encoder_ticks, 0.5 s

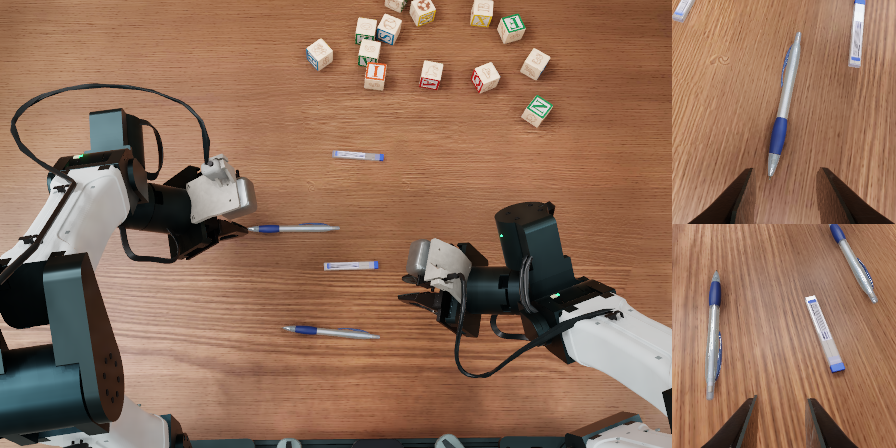R joints 21 82 22 6 -45 -41, 217 -48 67, 15 79 -59, 97 -23 -6, 25. L joints 6 101 57 -44 42 85, 310 178 75, 12 -66 -74, -98 -20 2, 32. Camera 30 54 898, 32 -1 -95, -1 -100 0
2282,2983,2302,2114,1540,1585,25,2120,3199,2701,1549,2526,3014,32

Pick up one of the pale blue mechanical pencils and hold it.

2323,3084,2374,2101,1473,1479,24,2086,3280,2788,1484,2499,3120,32
